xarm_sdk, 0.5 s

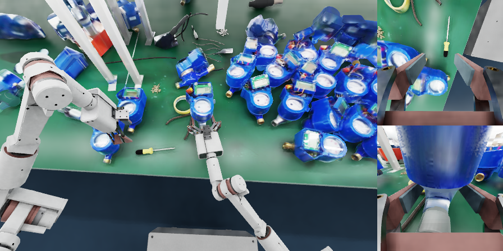R 770 10 59, 96 17 -24, 17 -99 0, 68. L 646 255 174, 2 -10 -99, -98 -18 0, 57. Base. Camera 443 21 705, 39 6 -92, 3 -100 -5
right.set_servo_cartesian([770.4, 9.8, 59.1, 179.5, -76.1, 10.4])
right.set_gripper_position(741)
left.set_servo_cartesian([646.3, 255.4, 173.9, -179.7, -5.8, -79.4])
left.set_gripper_position(615)
base.move(0.0, 0.0, 0.0)

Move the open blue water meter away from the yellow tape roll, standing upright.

right.set_servo_cartesian([731.1, -19.1, 62.6, 180.3, -76.4, 9.6])
right.set_gripper_position(299)
left.set_servo_cartesian([646.5, 255.6, 173.9, -179.8, -5.8, -79.5])
left.set_gripper_position(606)
